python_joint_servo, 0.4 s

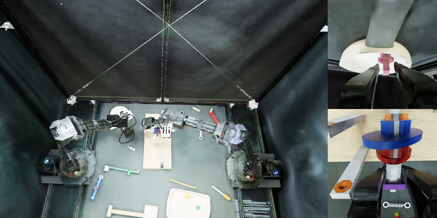R joints -25 29 -16 1 76 -25, 201 -26 96, -1 0 -100, 100 1 -1, 22. L joints 36 13 33 46 53 58, 305 275 39, 46 33 -82, -58 81 0, 24. Camera -218 11 1249, 43 -1 -90, 2 -100 2
right.servo_j([-0.436, 0.512, -0.277, 0.014, 1.322, -0.438])
right.gripper.move(0.022)
left.servo_j([0.621, 0.233, 0.583, 0.804, 0.925, 1.013])
left.gripper.move(0.024)

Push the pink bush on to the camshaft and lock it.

right.gripper.move(0.000)
left.servo_j([0.622, 0.225, 0.581, 0.799, 0.933, 1.021])
left.gripper.move(0.000)
